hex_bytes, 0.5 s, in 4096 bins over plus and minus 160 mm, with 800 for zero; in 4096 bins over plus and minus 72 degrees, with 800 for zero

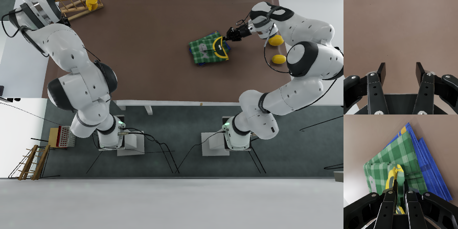R 347 1069 771, -70 71 7, 71 70 -3, 12. L -555 908 652, 0 100 -1, 22 1 98, 51. Camera 1139, 0 97 25, 100 0 0

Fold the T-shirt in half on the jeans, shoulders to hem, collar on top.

9CC79D88B807727724FFA8008008008008008006B1
